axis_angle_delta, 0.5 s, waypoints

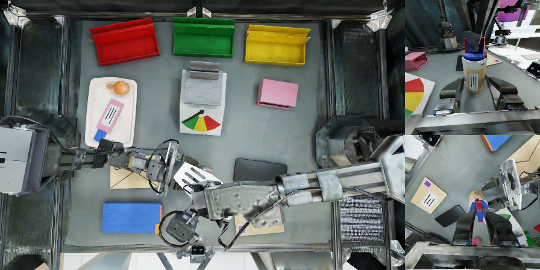R -89 -17 129, -2 6 -100, 61 79 4, 13. L -84 -5 49, -25 -96 -12, -97 25 1, 53. Camera -10 -1 705, 7 -2 -100, 0 -100 2

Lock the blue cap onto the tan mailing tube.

right position: 0.1 0.1 -0.5; rotation: -0.05 0.05 -1.00 23.1; gripper: 0.0
left position: -0.2 0.0 0.1; rotation: 0.28 0.65 -0.71 0.3; gripper: 4.0
